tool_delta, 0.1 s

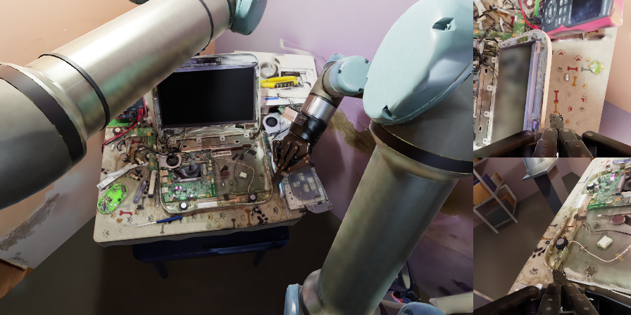R 157 743 320, -45 54 -71, -55 45 70, 0. L -54 588 564, 0 100 0, -26 0 97, 0. Camera 767, 7 89 45, 100 -8 0

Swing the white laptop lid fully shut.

R500500500500500500499 L502480488500500500501
